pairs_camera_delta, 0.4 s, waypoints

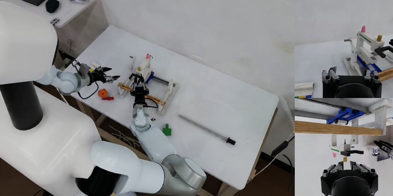R -43 -115 1277, -6 -84 55, -100 6 -1, 22. L -178 -138 1367, 64 -22 73, 68 60 -42, 72. Camera 1183, -2 -55 -84

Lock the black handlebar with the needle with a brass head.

R: position x=+13 y=+7 z=-1 grip=+1 | L: rotation rx=+0.1 ry=+0.2 rz=+0.0 grip=-1
